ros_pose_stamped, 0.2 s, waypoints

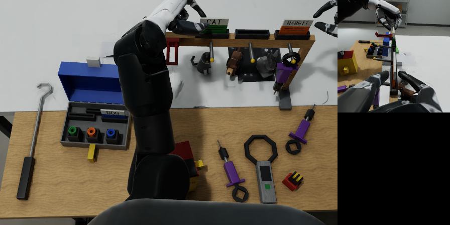R 630 -247 288, -3 96 -29, 100 4 4, 15, tips 8 109 156, 7 146 172, 0 109 113, -18 110 112, -34 114 112. L 616 -17 284, 20 -85 -49, 98 19 6, 13, tips 15 98 166, 16 137 172, 13 100 115, 31 105 113, 47 106 109. Camera 103 25 872, 45 3 -89, 7 -100 0
right_pose: {position: {x: 0.6301, y: -0.2467, z: 0.2882}, orientation: {x: -0.547, y: -0.589, z: -0.423, w: 0.417}}
right_gripper: {position: 0.0145}
right_thumb: {thumb_x: 0.0077, thumb_y: 0.1094, thumb_z: 0.1559}
right_index: {index_x: 0.0075, index_y: 0.1462, index_z: 0.1723}
right_middle: {middle_x: 0.0000, middle_y: 0.1087, middle_z: 0.1132}
right_ring: {ring_x: -0.0180, ring_y: 0.1104, ring_z: 0.1120}
right_little: {little_x: -0.0339, little_y: 0.1137, little_z: 0.1122}
left_pose: {position: {x: 0.6162, y: -0.0172, z: 0.2837}, orientation: {x: 0.559, y: 0.656, z: -0.302, w: 0.407}}
left_gripper: {position: 0.0135}
left_thumb: {thumb_x: 0.0148, thumb_y: 0.0984, thumb_z: 0.1658}
left_index: {index_x: 0.0161, index_y: 0.1373, index_z: 0.1722}
left_middle: {middle_x: 0.0132, middle_y: 0.1005, middle_z: 0.1154}
left_ring: {ring_x: 0.0308, ring_y: 0.1054, ring_z: 0.1134}
left_little: {little_x: 0.0471, little_y: 0.1057, little_z: 0.1089}

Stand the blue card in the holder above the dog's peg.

right_pose: {position: {x: 0.6301, y: -0.2467, z: 0.2882}, orientation: {x: -0.547, y: -0.589, z: -0.423, w: 0.418}}
right_gripper: {position: 0.0194}
right_thumb: {thumb_x: 0.0078, thumb_y: 0.1099, thumb_z: 0.1556}
right_index: {index_x: 0.0076, index_y: 0.1454, index_z: 0.1721}
left_pose: {position: {x: 0.6174, y: 0.0206, z: 0.3052}, orientation: {x: 0.568, y: 0.644, z: -0.285, w: 0.426}}
left_gripper: {position: 0.0200}
left_thumb: {thumb_x: 0.0148, thumb_y: 0.0989, thumb_z: 0.1657}
left_index: {index_x: 0.0160, index_y: 0.1367, index_z: 0.1720}
